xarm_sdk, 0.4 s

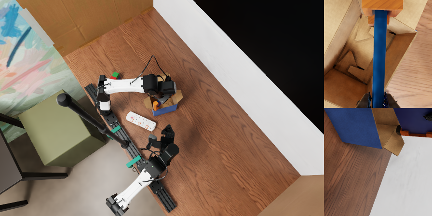R 218 -129 249, 61 62 -49, 34 36 87, 94. L 325 56 244, 30 -2 -95, 14 -99 6, 7. Camera 56 -272 1349, 19 24 -95, 81 -59 1
right.set_servo_cartesian([217.5, -129.0, 248.8, 119.5, 0.7, 135.8])
right.set_gripper_position(843)
left.set_servo_cartesian([325.0, 56.2, 243.6, 176.4, -17.2, 9.0])
left.set_gripper_position(64)

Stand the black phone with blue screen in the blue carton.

right.set_servo_cartesian([217.5, -129.0, 248.9, 119.5, 0.7, 135.8])
right.set_gripper_position(849)
left.set_servo_cartesian([331.3, 71.8, 243.7, 179.9, -19.4, 10.0])
left.set_gripper_position(0)
